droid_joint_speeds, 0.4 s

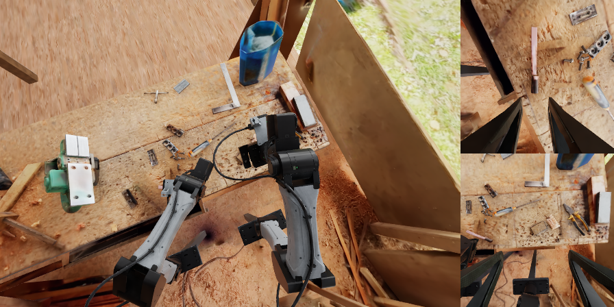R joints -14 77 97 -84 -6 -11, 273 -248 311, 45 0 -89, -2 -100 -1, 98. L joints -42 100 74 -66 -21 -112, 267 37 106, 23 28 -93, 92 -37 11, 40. Camera 141 -98 871, 25 -10 -96, -37 -93 0

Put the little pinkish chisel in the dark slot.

[0.00, 0.00, 0.00, 0.00, 0.00, 0.00, 0.00, 0.03, 0.15, -0.33, 0.48, -0.01, 0.03, 0.61]
